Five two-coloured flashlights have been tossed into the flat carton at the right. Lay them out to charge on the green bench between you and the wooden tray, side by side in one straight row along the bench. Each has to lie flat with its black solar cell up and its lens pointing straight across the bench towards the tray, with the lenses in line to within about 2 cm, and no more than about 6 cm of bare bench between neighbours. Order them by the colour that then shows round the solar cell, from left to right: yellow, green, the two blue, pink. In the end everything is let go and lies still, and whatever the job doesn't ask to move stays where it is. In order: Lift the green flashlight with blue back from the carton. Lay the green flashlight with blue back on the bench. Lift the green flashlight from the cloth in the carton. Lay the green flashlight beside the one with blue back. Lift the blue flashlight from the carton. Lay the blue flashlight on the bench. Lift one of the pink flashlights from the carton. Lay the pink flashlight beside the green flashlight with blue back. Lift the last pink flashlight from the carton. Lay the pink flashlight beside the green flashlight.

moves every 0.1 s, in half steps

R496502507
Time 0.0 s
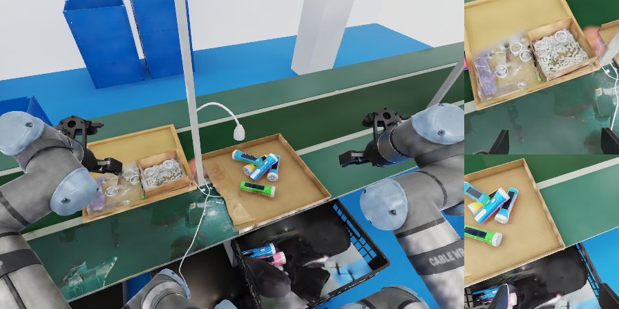C546 R595635371501588548600498502087 L409638362498589545600499506087

R483504526498492499500
R463512557494484498500
R440524594493474496500
R415538632489464494500
R393558667487456494500
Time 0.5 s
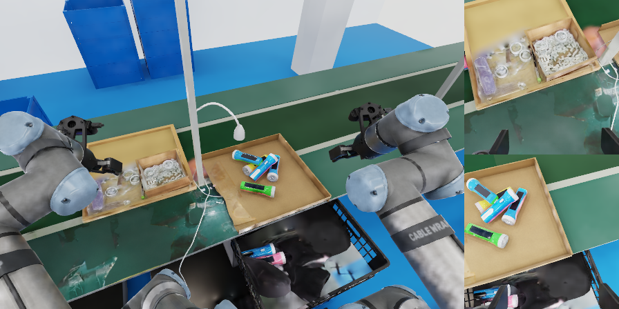C546 R590637379499589546600497509087 L409638362498589545600499506087

R373584698485448493500
R396572660489458494500
R385596673489452494500
R375622684489448496500
R399604648492458498500
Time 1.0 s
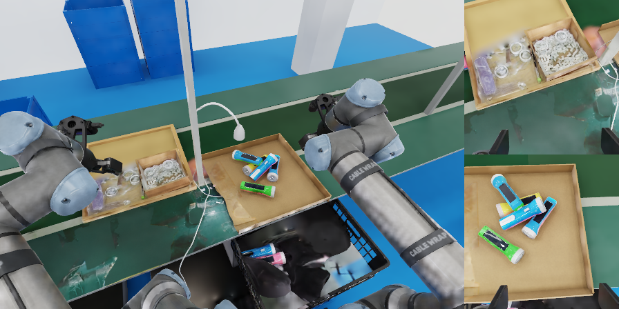C546 R572651408490592538593495536087 L409638362498589545600499506087

R386634663490452497500
R378664669490448499500
R402636634492458499500
R395666641494454500500
R395686636494452500500
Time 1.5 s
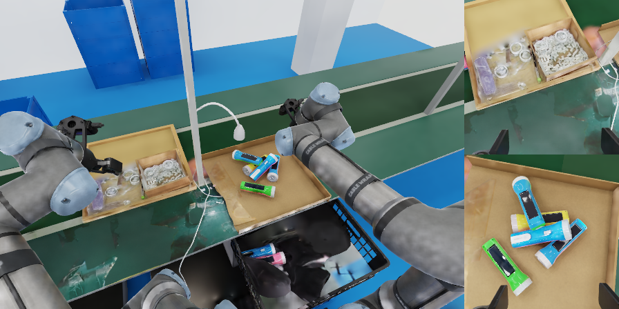C546 R555672430483594530582497557087 L409638362498589545600499506087

R415652605496460501500
R414670603496458501500
R417676593495460503500
R422680586495460503500
R430666574497464503500
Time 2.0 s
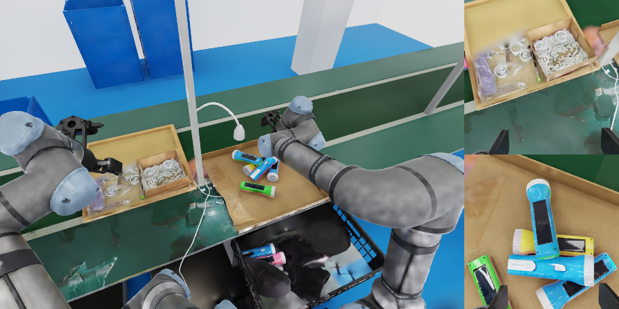C546 R543698446477594523568499573087 L409638362498589545600499506087

R447632554497472501500
R465588535499482502500
R479552520499490502500
R488528511
R494514506
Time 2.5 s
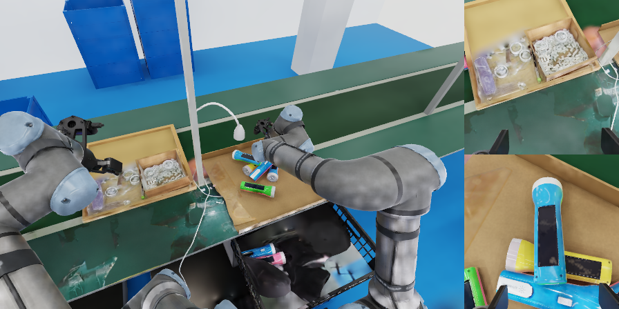C546 R537711451474594520561500580087 L409638362498589545600499506087

R497506503
hold
hold
hold
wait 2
R500504500500500500483
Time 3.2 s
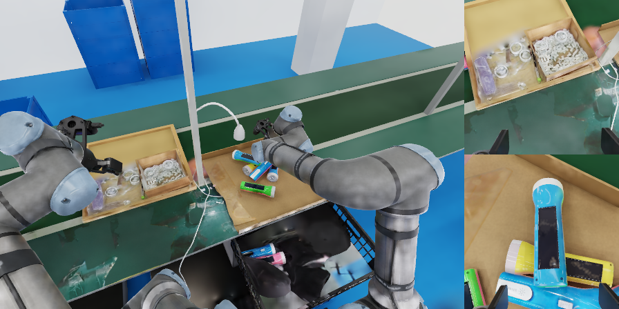C546 R537712451473594520560500580087 L409638362498589545600499506087

R499508502500500500483
R497510501500500500483
R495514503
R495514503
R493516502
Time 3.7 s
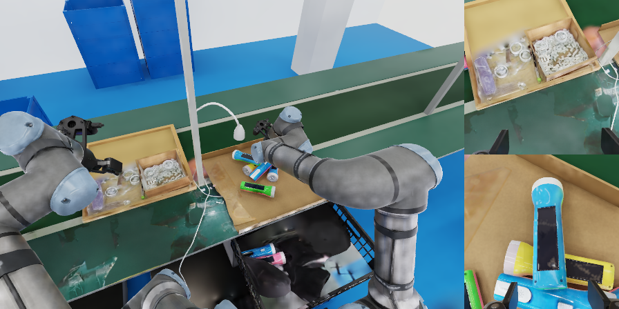C546 R537713452473594520560500580070 L409638362498589545600499506087

R491524503
R490532505
R487538506
R487544506
R487546508
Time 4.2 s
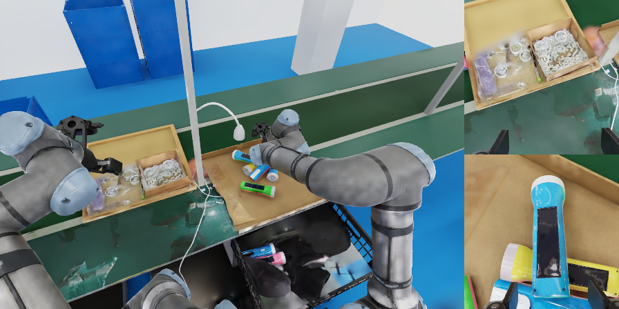C546 R535718453473594520560500580070 L409638362498589545600499506087

R487542506
R490536505
R491530503
R492524504
R493522502
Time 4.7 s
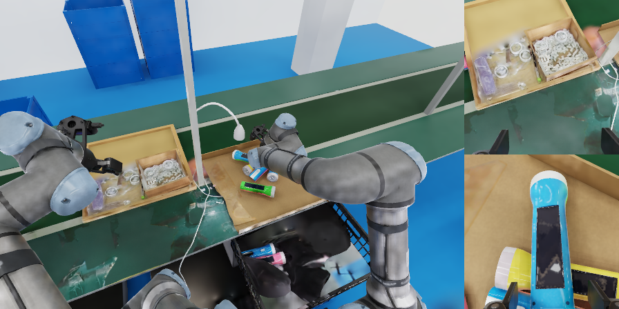C546 R534723454473594520560500580070 L409638362498589545600499506087

R495516503500502500460
R497510501500502500460
R498506499500502500460
R498504499
R499504497500500500460
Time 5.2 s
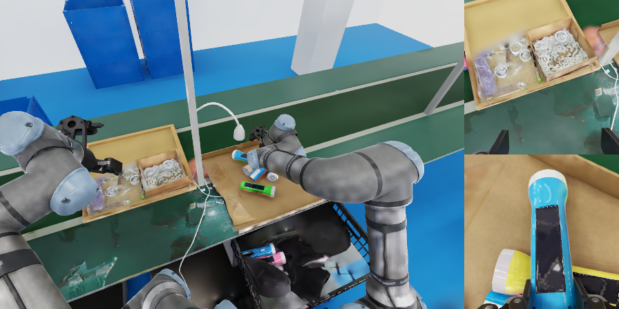C546 R533724454473594520561500579042 L409638362498589545600499506087

R499504497501500498460
R499502497501500498460
R501502498498500499460
hold
hold
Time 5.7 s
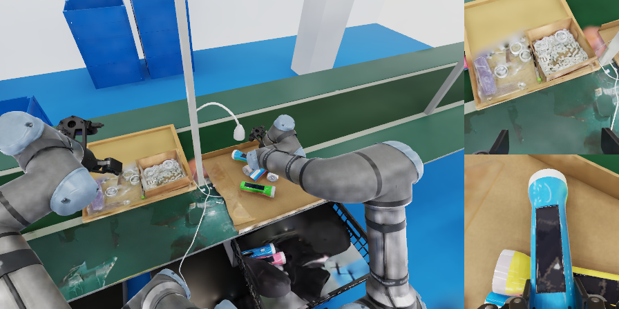C546 R533724454473594521561500579042 L409638362498589545600499506087

hold
hold
R503490499
R503478499
R503466499
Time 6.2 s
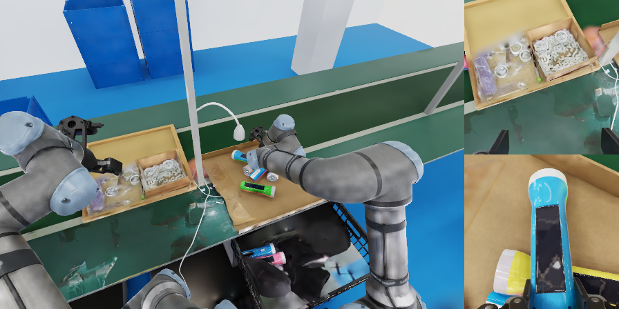C546 R533724454474594520561500579042 L409638362498589545600499506087

R502454501
R501444504
R501440504
R501448504
R501460503
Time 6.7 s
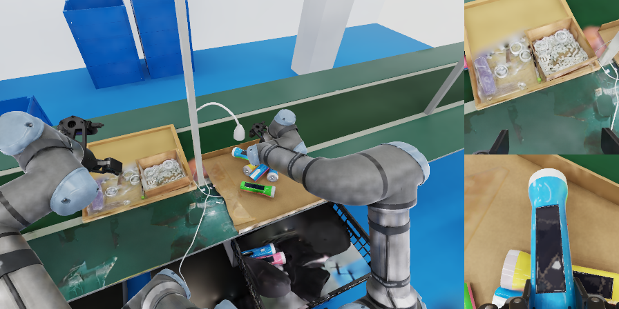C546 R533718454474595519561501579042 L409638362498589545600499506087

R501472503
R501482503
R501486503
R501488503
R501490503
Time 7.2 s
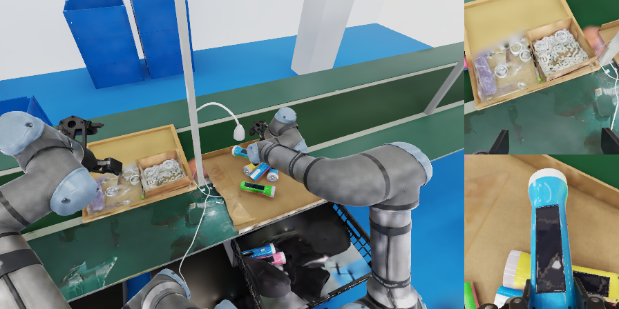C546 R533716454474594519561501579042 L409638362498589545600499506087

R501492503
R501496503
hold
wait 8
R496504492503498499490
R492506474504496499490
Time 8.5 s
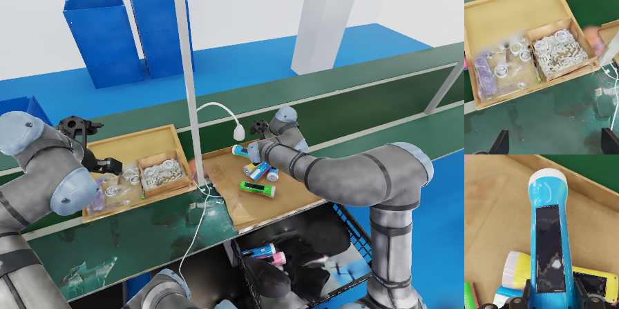C546 R533715454473594520561501579042 L409638362498589545600499506087

R482508446508492501490
R474506412514488502490
R470508379520484504490
R472510348523480506490
R477510324525478506490
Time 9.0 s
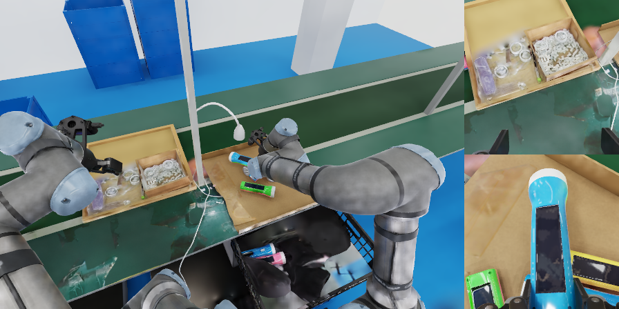C546 R530717443471593524557496582042 L409638362498589545600499506087

R486510310527478509490
R493510307525478508490
R502508318523480507490
R508506341521482507490
R510504377515486505490
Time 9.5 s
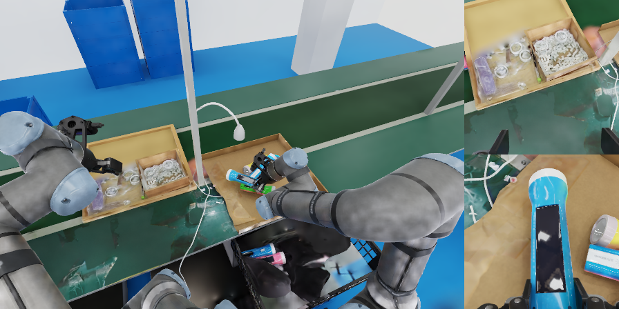C546 R529719415465588532547487587042 L409638362498589545600499506087

R508502418511490504490
R505500453506494502490
R502498475
R502498488
R500496494
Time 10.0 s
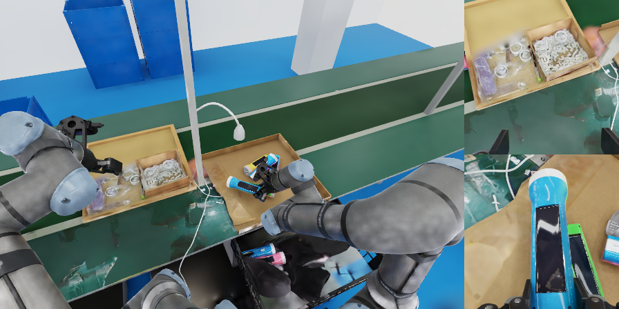C546 R530719405462586534544484588042 L409638362498589545600499506087

R499496497
hold
hold
hold
hold
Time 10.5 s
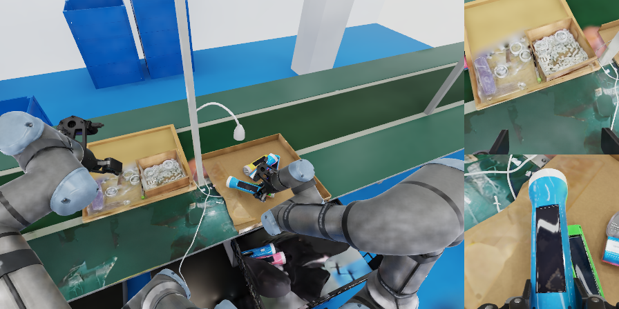C546 R530719405462586534544484588042 L409638362498589545600499506087

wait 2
R494500500
R474500496505502497490
R442498490510504495490
R406492480517506493490
R368484468525508493490
R335472451530512497490
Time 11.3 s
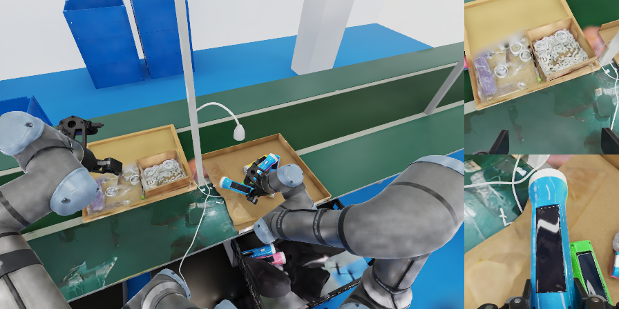C546 R519718403465585540545477586042 L409638362498589545600499506087

R310456432539514504490
R291440411542516512490
R284424388546516521490
R335436406536512520490
R340426389535510528490
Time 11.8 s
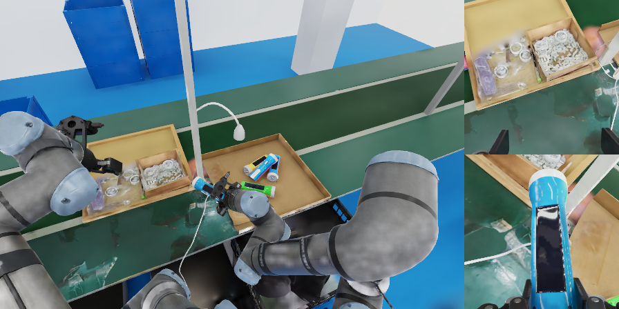C546 R490710391465573559553463576042 L409638362498589545600499506087

R349418375533510536490
R351408357532510544490
R362404348529510547490
R382408350524508548490
R408420369519506544490
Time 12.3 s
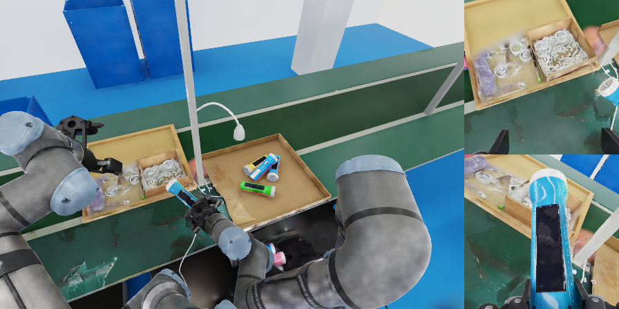C546 R469697371455554571564464568042 L409638362498589545600499506087

R436438399514504534490
R461460433507502523490
R479476462504500514490
R490488480502500507490
R497494491
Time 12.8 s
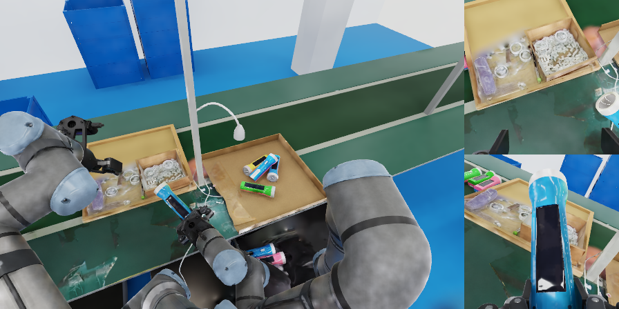C546 R462691361450545574569469565042 L409638362498589545600499506087

R499498496
hold
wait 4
L504504501501498498500
L513514504498496493500
L530532512499490485500
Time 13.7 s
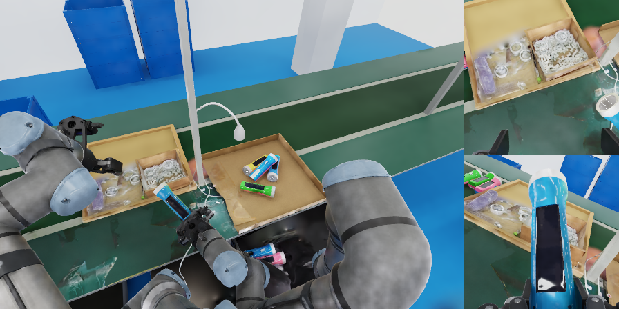C546 R462691360450545574569469565042 L409639363499589545600498506087

L551552519496484473500
L570574523493476464500
L591592523490470455500
L606606522485464449500
L621614516482460446500
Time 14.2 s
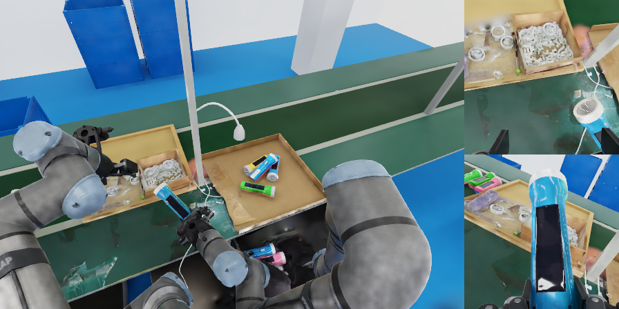C546 R462691360450545574569469565042 L420650366510590542596480519087

L629620510476458444500
L634620501474458445500
L635616493471458446500
L628608487469462452500
L615594483471466459500
